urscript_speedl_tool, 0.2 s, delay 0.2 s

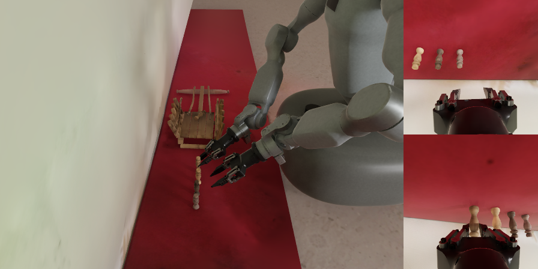R -11 870 1017, -77 48 -42, 48 0 -88, 20. L 40 752 794, -78 62 -5, 7 1 -100, 49. Camera 920, 0 58 81, 100 0 0

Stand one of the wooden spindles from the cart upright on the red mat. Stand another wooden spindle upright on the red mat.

speedl(in_tool([0.013, 0.008, 0.008, 0.00, 0.00, 0.00]), a=5) # right
rq_move(254) # right
speedl(in_tool([0.001, -0.002, 0.000, 0.01, 0.00, 0.00]), a=5) # left
rq_move(123) # left
